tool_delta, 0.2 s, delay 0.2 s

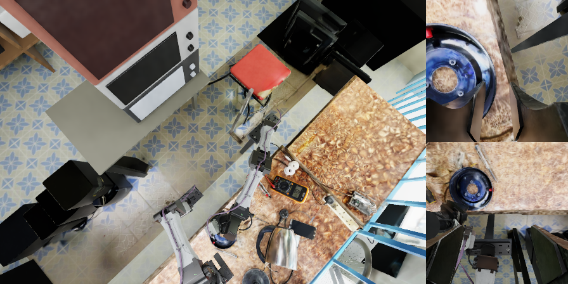R -5 963 -348, 31 89 -34, -74 0 -67, 87. L 22 1229 -210, -61 72 -31, -47 -2 88, 31. Camera 1271, 0 98 18, 100 0 0

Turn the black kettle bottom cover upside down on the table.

L494498508501501500499
